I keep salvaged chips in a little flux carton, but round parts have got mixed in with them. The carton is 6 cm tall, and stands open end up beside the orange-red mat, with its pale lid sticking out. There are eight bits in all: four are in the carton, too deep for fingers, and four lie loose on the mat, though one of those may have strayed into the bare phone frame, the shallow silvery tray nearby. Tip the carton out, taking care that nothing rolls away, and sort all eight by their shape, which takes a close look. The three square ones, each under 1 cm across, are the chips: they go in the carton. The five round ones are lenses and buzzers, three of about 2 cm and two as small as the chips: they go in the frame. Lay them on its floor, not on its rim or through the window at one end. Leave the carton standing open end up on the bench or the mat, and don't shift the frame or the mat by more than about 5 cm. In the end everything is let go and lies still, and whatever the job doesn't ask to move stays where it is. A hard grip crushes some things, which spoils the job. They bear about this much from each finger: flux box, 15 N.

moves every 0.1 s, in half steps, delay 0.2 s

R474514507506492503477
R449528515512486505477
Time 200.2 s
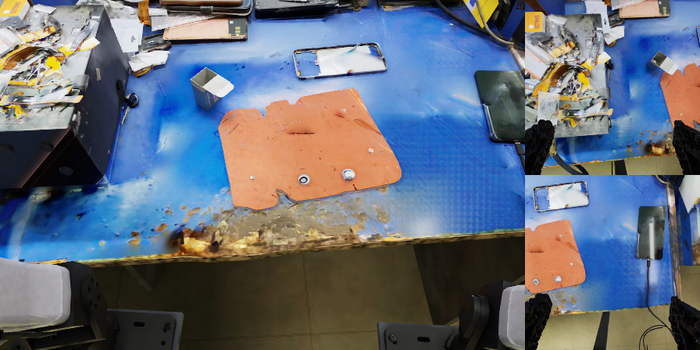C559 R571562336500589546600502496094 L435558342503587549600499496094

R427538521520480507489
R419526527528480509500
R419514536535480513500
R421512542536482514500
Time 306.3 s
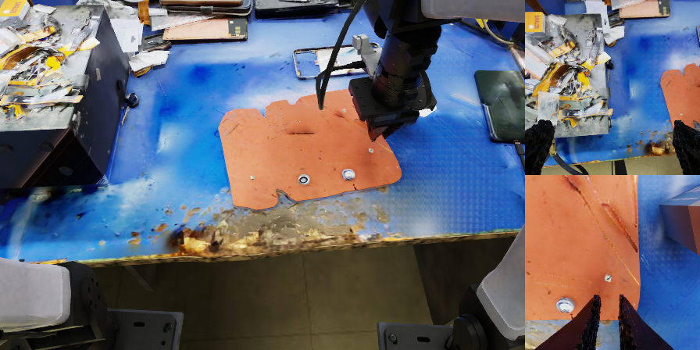C559 R539626344500600502599500516023 L435558342503587549600499496094

R495538496494510501500
R495538496496506500500
R494542494493504499500
R494542494493504499500
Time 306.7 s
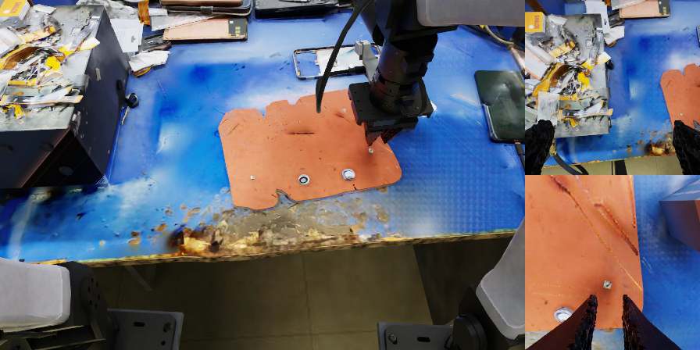C559 R539629344500600503599500512023 L435558342503587549600499496094

R494540494493504499500
R494540494496504500500
R494538494496504500500
R496532493494502501500
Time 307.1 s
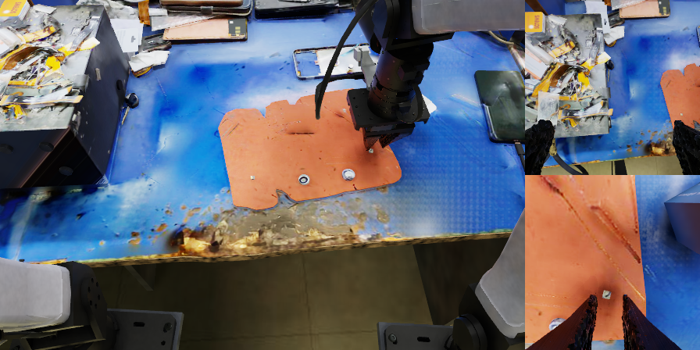C559 R539632344500600503599500511023 L435558342503587549600499496094

R494526494493502499500
R494522494493502499500
R496522493493502499500
R494520494494502501500
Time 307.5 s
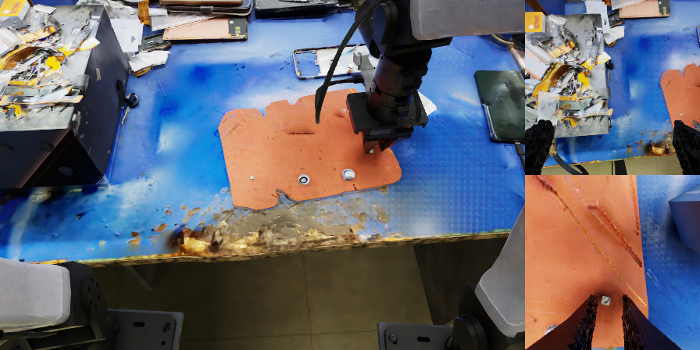C559 R539633344500600502599500511023 L435558342503587549600499496094

R494520494496502500500
R494520494496502500500
R495520491494502501500
R495520491493502499500
R495520491493502499500
R495520491493502499500
R495520491493502499500
R495520491493502499500
R495520491493502499500
R495520491494502501500
R496520493494502501500
R494516494
R494514494
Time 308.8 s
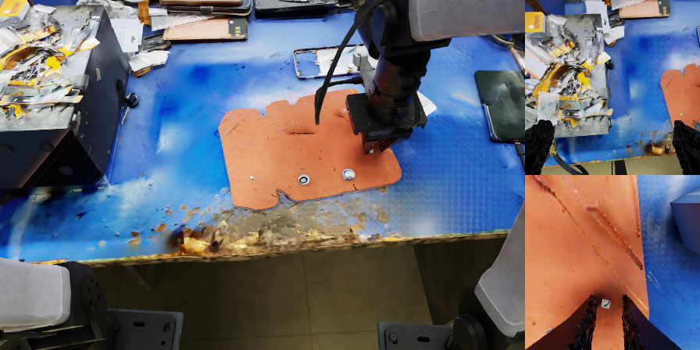C559 R539634344500600502599500511023 L435558342503587549600499496094

R496514493
R496514493
R496514493
R496514493
R496514493
R496514493
R496506493496502500495
R498500492496502500495
R498500492495500498493
R497500495497500499493
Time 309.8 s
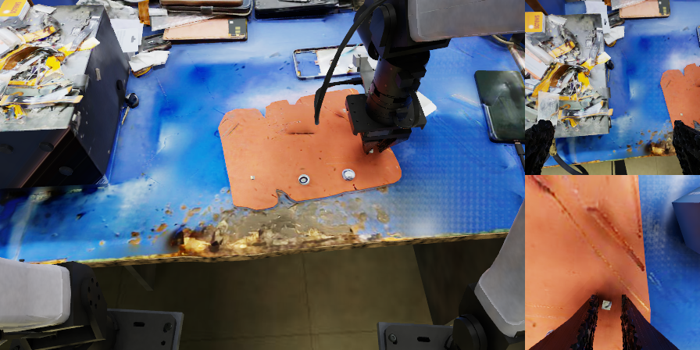C559 R538634344500600502600500510019 L435558342503587549600499496094

R499500494497500499493
R499500494497500499495
R499500494497500499495
R499500494497500499495
